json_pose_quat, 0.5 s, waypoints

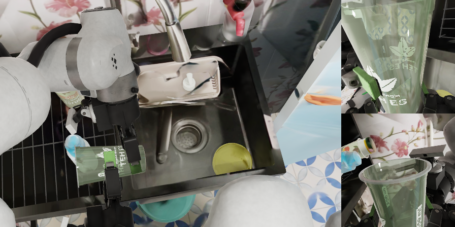R 335 82 345, 100 0 0, 0 -17 98, 76. L 319 28 330, -69 -4 -72, 72 12 -69, 66. Camera 70 -13 1226, 37 -6 -93, -17 -99 0
{"right": {"position": [0.335, 0.082, 0.345], "rotation": [0.455, 0.541, 0.453, 0.543], "gripper": 0.076}, "left": {"position": [0.319, 0.028, 0.330], "rotation": [0.264, -0.612, -0.699, 0.260], "gripper": 0.066}}

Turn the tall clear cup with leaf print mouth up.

{"right": {"position": [0.335, 0.083, 0.345], "rotation": [0.457, 0.539, 0.455, 0.542], "gripper": 0.036}, "left": {"position": [0.321, 0.028, 0.335], "rotation": [0.261, -0.611, -0.700, 0.261], "gripper": 0.082}}
